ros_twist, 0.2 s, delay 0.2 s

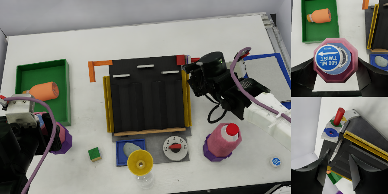R 405 -122 195, 76 3 -65, -61 -32 -73, 47. L 253 308 245, 85 -2 -53, -3 -100 -1, 76. Camera 5 46 888, 43 -3 -90, -10 -99 -2

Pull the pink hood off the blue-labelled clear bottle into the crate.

right_twist: {linear: {x: -0.059, y: 0.150, z: 0.010}, angular: {x: -0.31, y: -0.50, z: 1.04}}
right_gripper: {position: 0.087}
left_twist: {linear: {x: -0.034, y: -0.086, z: 0.136}, angular: {x: 0.03, y: -0.02, z: -0.63}}
left_gripper: {position: 0.035}
